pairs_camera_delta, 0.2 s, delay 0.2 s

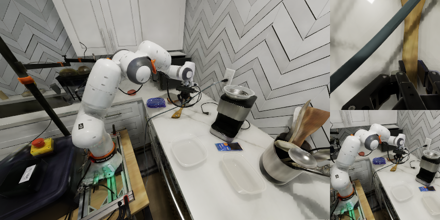R 161 -42 914, -8 91 41, -90 -24 36, 23. Camera 508, -2 -82 -58

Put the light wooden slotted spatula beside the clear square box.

position x=-14 y=-13 z=+12 rotation rx=+0.3 ry=+18.3 rz=+13.2 grip=-23
